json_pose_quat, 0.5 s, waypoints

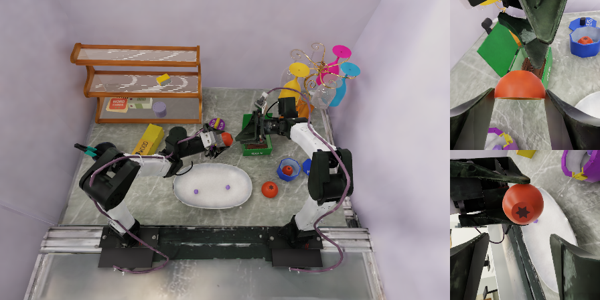R 334 -95 186, 10 95 -29, 37 -31 -87, 73. L 332 -32 173, 36 -93 -2, -90 -34 -26, 57. Camera -156 5 976, 48 -4 -87, 0 -100 5
{"right": {"position": [0.334, -0.095, 0.186], "rotation": [0.574, -0.795, -0.126, -0.151], "gripper": 0.073}, "left": {"position": [0.332, -0.032, 0.173], "rotation": [0.319, 0.530, -0.477, 0.624], "gripper": 0.057}}

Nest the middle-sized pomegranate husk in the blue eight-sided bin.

{"right": {"position": [0.340, -0.096, 0.188], "rotation": [0.575, -0.792, -0.128, -0.159]}, "left": {"position": [0.332, -0.034, 0.177], "rotation": [0.325, 0.532, -0.472, 0.623], "gripper": 0.045}}
